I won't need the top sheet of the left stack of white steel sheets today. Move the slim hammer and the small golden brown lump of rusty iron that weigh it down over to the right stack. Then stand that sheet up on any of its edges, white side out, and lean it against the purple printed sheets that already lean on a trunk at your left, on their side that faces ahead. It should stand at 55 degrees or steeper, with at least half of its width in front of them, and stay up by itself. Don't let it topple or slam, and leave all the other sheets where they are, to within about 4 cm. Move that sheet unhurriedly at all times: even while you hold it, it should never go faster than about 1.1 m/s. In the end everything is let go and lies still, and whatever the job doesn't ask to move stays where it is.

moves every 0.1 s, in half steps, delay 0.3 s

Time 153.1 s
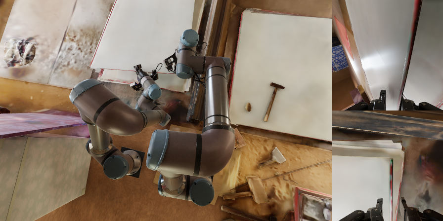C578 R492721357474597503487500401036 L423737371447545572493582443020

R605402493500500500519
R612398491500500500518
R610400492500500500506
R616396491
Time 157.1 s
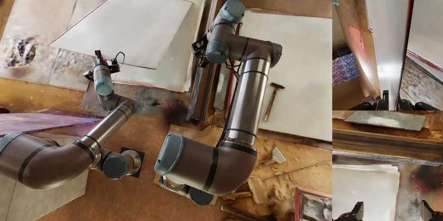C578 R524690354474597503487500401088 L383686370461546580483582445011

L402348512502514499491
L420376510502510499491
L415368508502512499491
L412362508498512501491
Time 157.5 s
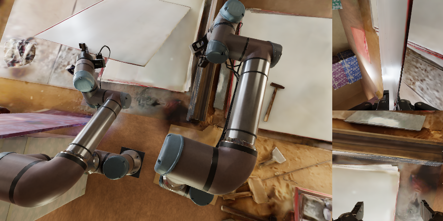C578 R524690354474597503487500401088 L373671372464546581480581445010

L403348509495514503491
L421376507495512503491
L417368505490512507491
L415362501487512509491
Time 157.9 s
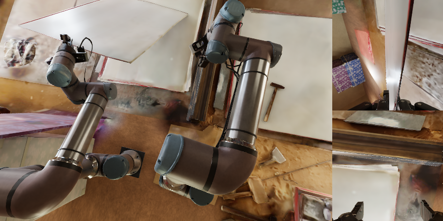C578 R524690354474597503487500401088 L363656373469546583477581446010

L407346497481512510491
L426374496485510510491
L422368494482510509491
L421362485481510510491
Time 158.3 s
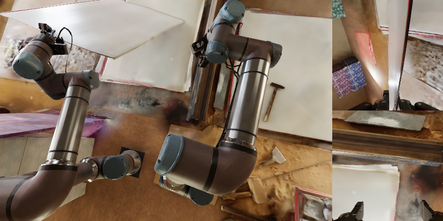C578 R524690354474597503487500401088 L353640374472549583473578444010

L413346481479512512491
L430374481483510511491
L432366470482508512491
L434358462480508513491
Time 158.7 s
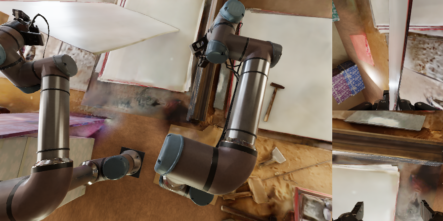C578 R524690354474597503487500401088 L343624374474555580467572439010

L437342448480506513491
L450372454485504510491
L454364444485502510491
L463362429488498508491
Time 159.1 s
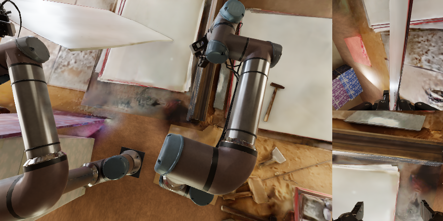C578 R524690354474597503487500401088 L334608371474560576461565435010

L463352412490496507491
L474380424493496504491
L476388401493492504491
L477398381493488504491
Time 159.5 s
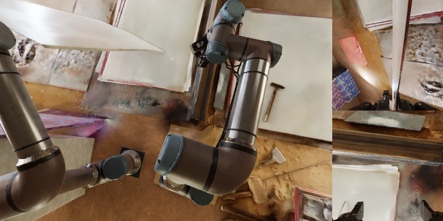C578 R524690354474597503487500401088 L329592365472564572458559431010

L481420388493488504491
L484434400493490504491
L488452417496492505491
L492466433495494503491
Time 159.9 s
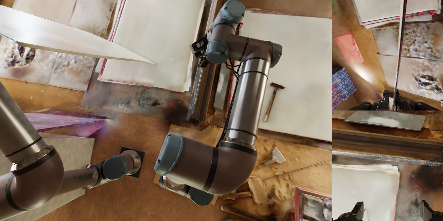C578 R524690354474597503487500401088 L325578354469566569459556428010

L492472441498494504491
L494476444498494504490
L494476447498494504490
L494478447498494504490
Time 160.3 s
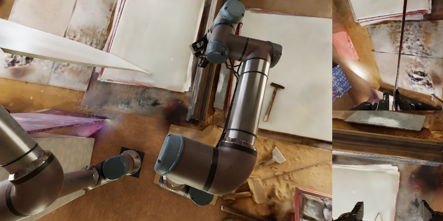C578 R524690354474597503487500401088 L324572344466567566461553425010

L495480456497496502490
L495482456497496502490
L496484454497496502490
L496486450497494502490
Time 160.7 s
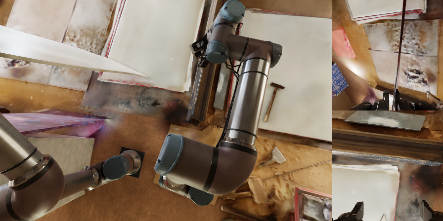C578 R524690354474597503487500401088 L323570338463568564462551423010

L495486448495494503490
L495486446495494503490
L495486446495494503491
L495486446495494503491
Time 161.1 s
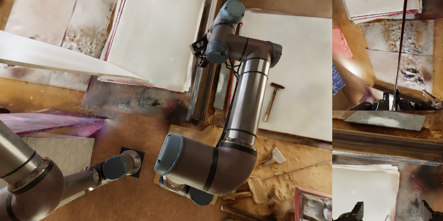C578 R524690354474597503487500401088 L322569333462569562463550422010

L495488446496494505491
L496488454498494504491
L496490454498494504491
L496492454497494502491
